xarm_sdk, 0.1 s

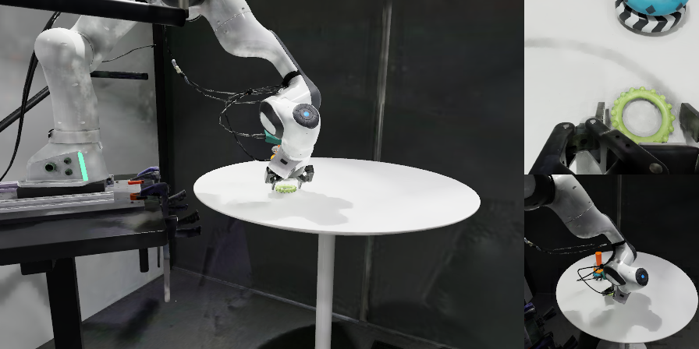R 588 -46 13, 13 69 -71, 98 -18 0, 81. Camera 119 -1203 345, 31 92 -23, 95 -32 0
arm.set_servo_cartesian([588.0, -46.3, 12.8, 179.9, -44.6, 79.7])
arm.set_gripper_position(781)

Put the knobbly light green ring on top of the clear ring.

arm.set_servo_cartesian([588.4, -46.4, 12.9, 179.9, -44.5, 79.9])
arm.set_gripper_position(789)
